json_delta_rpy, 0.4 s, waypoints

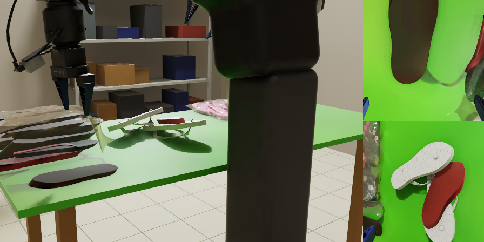R 393 -169 344, 34 45 -83, 0 -88 -48, 103. L 232 338 160, -1 -1 -100, 100 5 -1, 102. Camera -648 695 347, 77 -59 -23, -61 -79 0

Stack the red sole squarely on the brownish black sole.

{"right": {"position": {"x": -0.1, "y": -0.2, "z": 0.0}}, "left": {"position": {"x": 51.5, "y": -146.4, "z": 37.0}, "rotation": {"roll": -2.5, "pitch": -2.8, "yaw": 23.5}, "grip": 1.00}}
